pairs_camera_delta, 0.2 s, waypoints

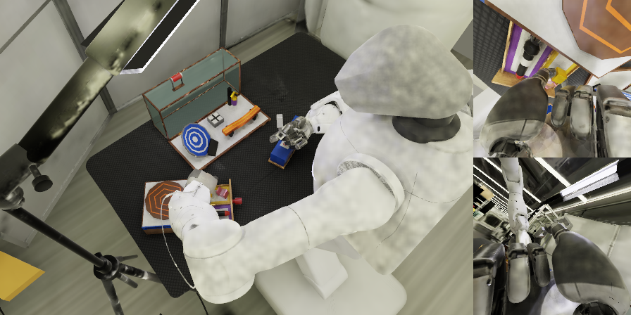R 142 -73 1019, -42 19 -89, 61 -67 -43, 21, tips -38 -83 197, -37 -111 197, -18 -77 99, 1 -78 93, 19 -85 82. L -96 120 1092, -12 38 92, 8 -92 39, 22, tips -45 82 195, -44 113 196, -21 74 101, -1 77 95, 18 83 84. Camera 1043, 0 -52 -86

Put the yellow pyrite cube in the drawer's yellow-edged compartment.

R: position x=+0 y=+0 z=+0 rotation rx=+0.0 ry=-0.1 rz=+0.0 grip=-21 thumb thumb_x=+0 thumb_y=+0 thumb_z=+0 | L: position x=+0 y=+1 z=+3 rotation rx=-0.4 ry=+0.2 rz=+0.3 grip=-22 index index_x=+0 index_y=+0 index_z=+0
